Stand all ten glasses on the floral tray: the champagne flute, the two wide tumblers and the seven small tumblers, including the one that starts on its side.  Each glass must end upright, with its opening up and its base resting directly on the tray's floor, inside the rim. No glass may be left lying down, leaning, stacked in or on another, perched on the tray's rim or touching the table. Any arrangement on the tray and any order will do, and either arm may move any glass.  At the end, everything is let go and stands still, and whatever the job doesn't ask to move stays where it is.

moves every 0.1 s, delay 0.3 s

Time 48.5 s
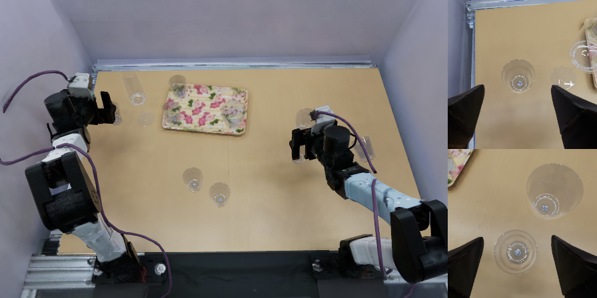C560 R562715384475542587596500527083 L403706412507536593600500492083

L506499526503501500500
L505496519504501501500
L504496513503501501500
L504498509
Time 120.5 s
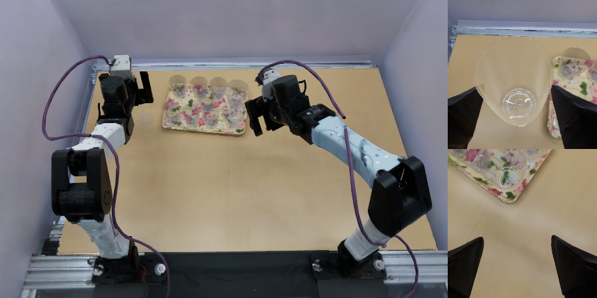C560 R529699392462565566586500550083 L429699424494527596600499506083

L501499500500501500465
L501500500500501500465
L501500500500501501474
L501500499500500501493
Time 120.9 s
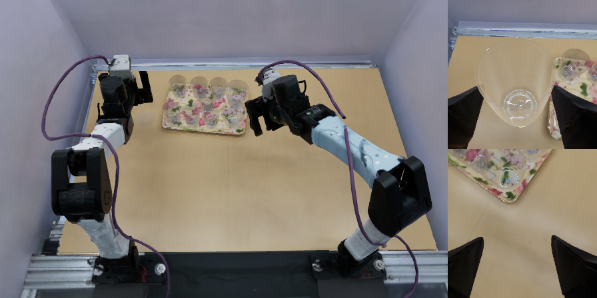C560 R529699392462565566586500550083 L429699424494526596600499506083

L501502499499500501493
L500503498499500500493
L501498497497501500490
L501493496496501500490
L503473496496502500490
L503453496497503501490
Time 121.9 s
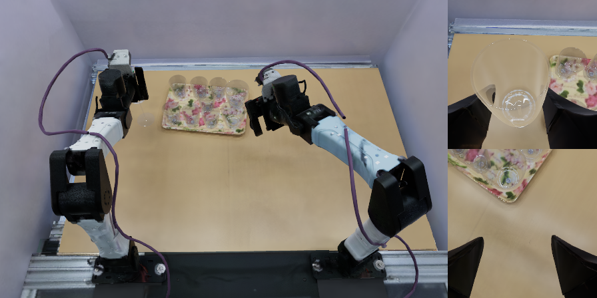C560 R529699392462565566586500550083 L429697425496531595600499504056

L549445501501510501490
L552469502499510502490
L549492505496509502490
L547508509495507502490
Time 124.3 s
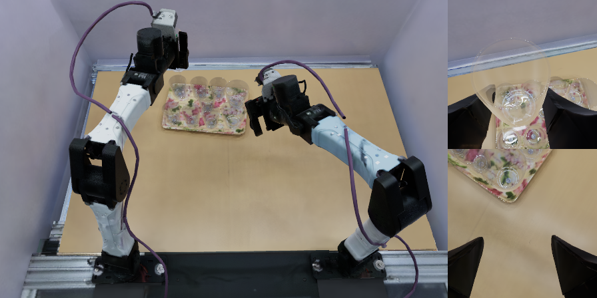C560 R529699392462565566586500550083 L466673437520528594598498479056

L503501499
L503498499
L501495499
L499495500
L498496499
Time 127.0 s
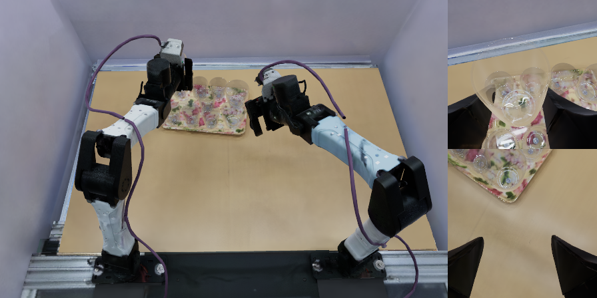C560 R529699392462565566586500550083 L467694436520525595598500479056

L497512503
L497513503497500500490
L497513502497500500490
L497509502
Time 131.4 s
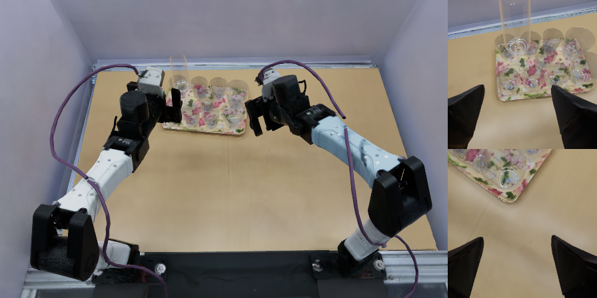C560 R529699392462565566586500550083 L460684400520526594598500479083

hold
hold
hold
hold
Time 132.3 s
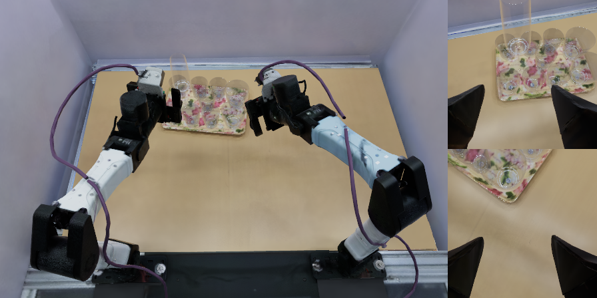C560 R529699392462565566586500550083 L459684400520526594598500479083

done
